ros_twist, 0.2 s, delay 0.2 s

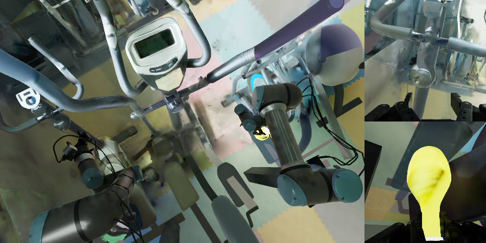R 257 -552 408, -71 -40 -58, 47 -88 3, 30. L 745 452 928, 81 15 -56, 24 -97 9, 67. Camera 359 74 2074, 16 -10 -98, -52 -85 0

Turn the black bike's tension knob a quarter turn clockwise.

right_twist: {linear: {x: 0.000, y: 0.001, z: 0.002}, angular: {x: 0.00, y: 0.00, z: 0.00}}
right_gripper: {position: 0.000}
left_twist: {linear: {x: 0.024, y: 0.006, z: -0.020}, angular: {x: -0.01, y: -0.01, z: -0.01}}
left_gripper: {position: 0.068}
